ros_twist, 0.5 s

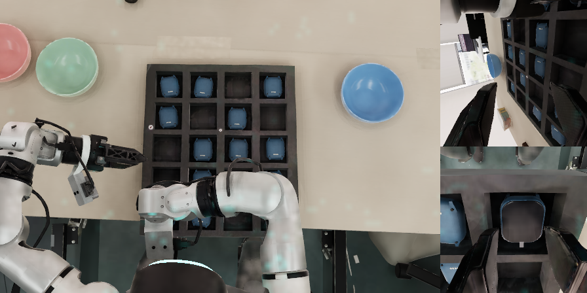R 178 76 40, 0 0 -100, -6 100 0, 40. L 260 125 138, 0 -88 -48, 3 48 -88, 48. Camera 102 -36 987, 22 1 -97, 6 -100 0

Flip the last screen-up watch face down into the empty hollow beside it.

right_twist: {linear: {x: -0.001, y: 0.001, z: -0.014}, angular: {x: 0.00, y: 0.00, z: 0.00}}
right_gripper: {position: 0.037}
left_twist: {linear: {x: 0.000, y: 0.000, z: 0.000}, angular: {x: 0.00, y: 0.00, z: 0.00}}
left_gripper: {position: 0.048}
